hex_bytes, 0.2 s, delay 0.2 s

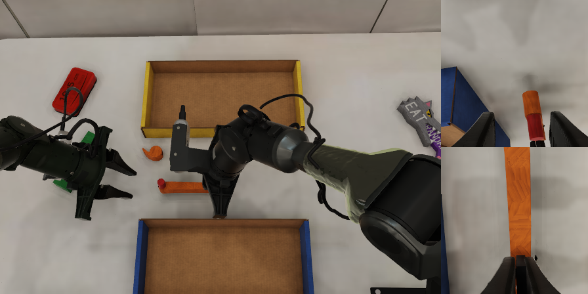R -36 793 271, -27 96 1, 2 0 100, 6. L -191 776 267, 60 80 -4, 15 -6 99, 36. Camera 857, -2 92 40, 100 2 0

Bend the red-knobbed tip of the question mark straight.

7B967C6F2815737A5EFFF8677A5796896918A86A0C
